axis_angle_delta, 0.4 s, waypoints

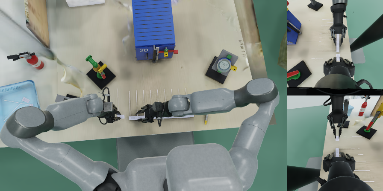R 295 109 37, -3 64 -77, 100 -2 -6, 33. L 301 196 67, -6 -37 -93, -100 3 5, 19. Camera 109 85 1492, 20 -1 -98, -8 -100 0

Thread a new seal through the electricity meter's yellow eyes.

right position: 0.1 -0.5 0.7; rotation: 0.08 -0.53 -0.84 0.1; gripper: 3.4
left position: -0.1 0.0 0.4; rotation: -0.50 0.68 0.54 0.2; gripper: 0.0
